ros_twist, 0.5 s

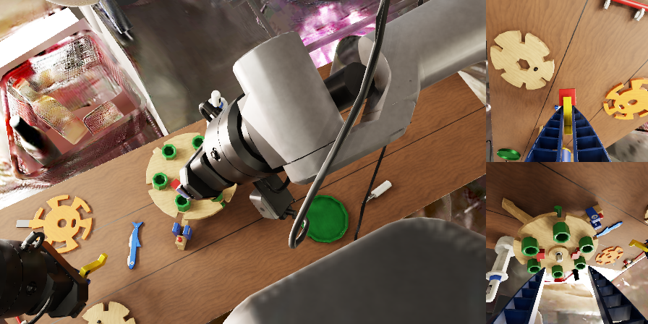R 352 -14 295, 28 29 -91, -48 87 13, 57. L 303 209 215, 3 -19 -98, 90 42 -6, 10. Camera 131 19 878, 32 -16 -93, -45 -89 0

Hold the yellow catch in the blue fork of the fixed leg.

right_twist: {linear: {x: -0.105, y: -0.015, z: 0.040}, angular: {x: 0.91, y: -0.72, z: 0.90}}
right_gripper: {position: 0.022}
left_twist: {linear: {x: -0.056, y: -0.237, z: 0.134}, angular: {x: -0.93, y: -0.17, z: -0.91}}
left_gripper: {position: 0.000}
